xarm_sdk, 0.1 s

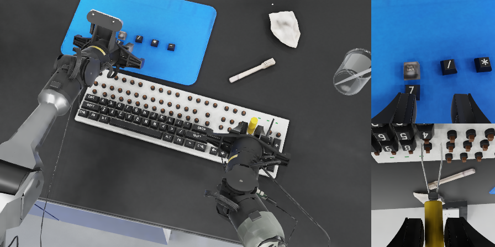R 461 -98 118, 79 -7 -61, 9 100 0, 13. L 628 227 62, 72 -12 -69, -18 -98 -2, 23. Camera 114 -38 990, 36 8 -93, 21 -98 0
right.set_servo_cartesian([460.7, -97.8, 117.9, 179.5, 52.4, 174.6])
right.set_gripper_position(116)
left.set_servo_cartesian([628.0, 227.1, 61.8, -178.5, -46.6, -11.6])
left.set_gripper_position(202)

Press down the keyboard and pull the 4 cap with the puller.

right.set_servo_cartesian([460.7, -97.9, 118.1, 179.5, 52.4, 174.6])
right.set_gripper_position(0)
left.set_servo_cartesian([616.5, 196.1, 92.8, -178.8, -51.4, -18.1])
left.set_gripper_position(197)
